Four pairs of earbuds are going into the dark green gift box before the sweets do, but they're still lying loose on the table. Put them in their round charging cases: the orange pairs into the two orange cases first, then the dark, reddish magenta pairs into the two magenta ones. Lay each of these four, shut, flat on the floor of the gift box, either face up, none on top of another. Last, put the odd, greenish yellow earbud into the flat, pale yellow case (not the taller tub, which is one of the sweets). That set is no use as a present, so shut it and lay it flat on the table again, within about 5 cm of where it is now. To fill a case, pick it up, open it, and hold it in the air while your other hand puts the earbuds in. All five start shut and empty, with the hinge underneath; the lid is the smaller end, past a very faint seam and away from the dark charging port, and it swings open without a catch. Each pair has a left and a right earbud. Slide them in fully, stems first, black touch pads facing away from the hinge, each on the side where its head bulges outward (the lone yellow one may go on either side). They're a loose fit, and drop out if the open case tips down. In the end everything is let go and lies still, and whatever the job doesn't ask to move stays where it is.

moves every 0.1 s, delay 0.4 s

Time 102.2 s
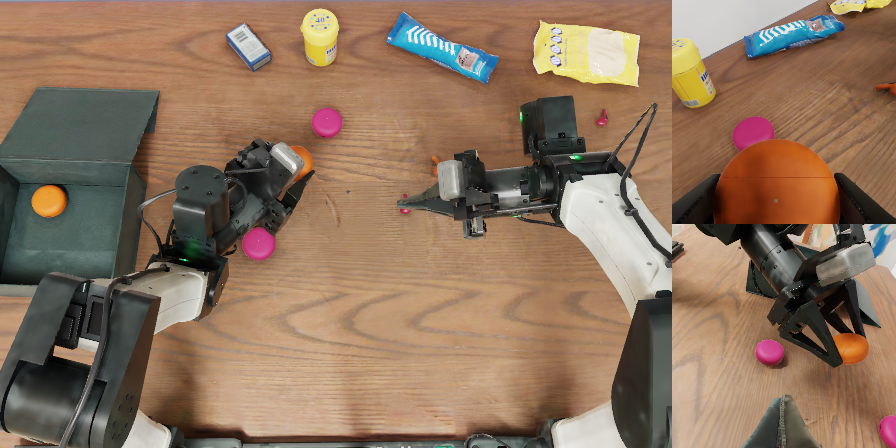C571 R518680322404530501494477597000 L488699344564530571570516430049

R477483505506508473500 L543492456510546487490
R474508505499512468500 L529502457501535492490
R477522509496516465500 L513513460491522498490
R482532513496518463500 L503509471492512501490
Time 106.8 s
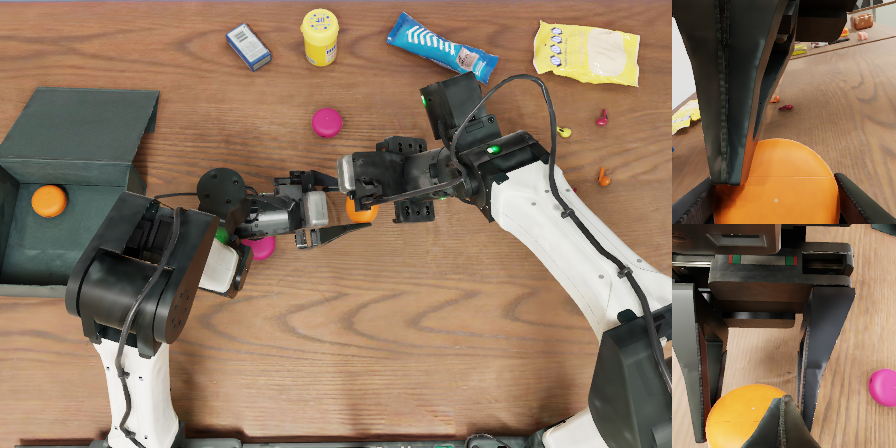C571 R505689329431572512490474596000 L510696327599500511511524404049

R512527495495500493500 L500497500
R512529496496501491500 L500497500
R510528496496501492500 L500497500
R509526496495501493500 L500497500
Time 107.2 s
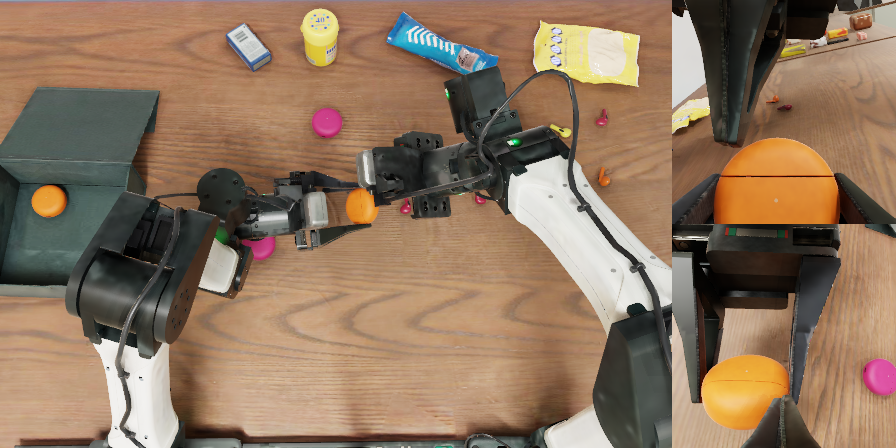C571 R510689330430570512490473596000 L510696327599500511510524404049

R508503499499502495500 L500497500
R507481503504502496500 L500497500
R509471504505502497500 L500497500
R510463503507502498500
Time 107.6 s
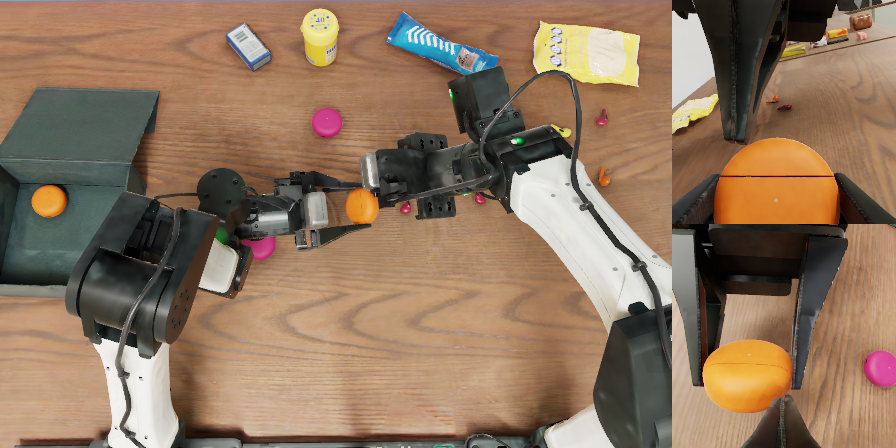C571 R511690330432572512489473596000 L510696327599500511510524404049

R511490497501502497500
R509519492494501495500
R507527493493501495500
R507526494494501495500
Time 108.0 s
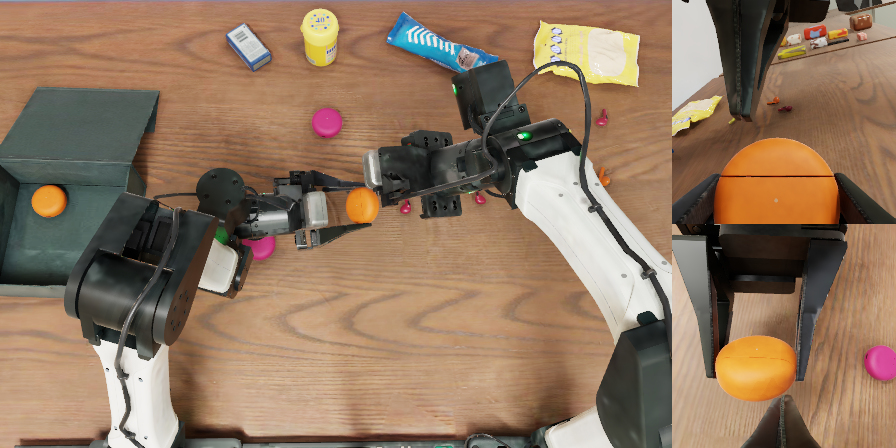C571 R513687329434574512488474596000 L510695327599499511510525404049

R506525496494501495500
R506522497495501496500
R506522497495501496500
R506522497495501496500
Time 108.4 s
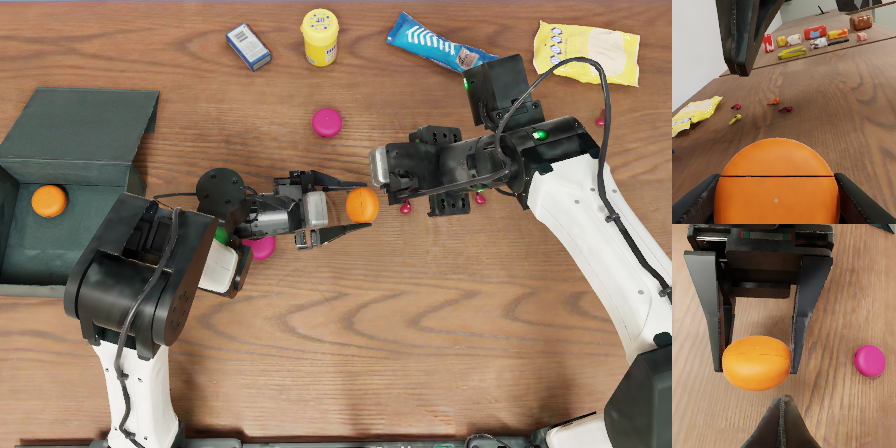C571 R514682328434574514489473596000 L510695327599499511510525404049

R505522497495501496500
R505522496495501496500
R504518498496501496500
R504514499497501497500
R503513499497501497500
R503513499497501497500
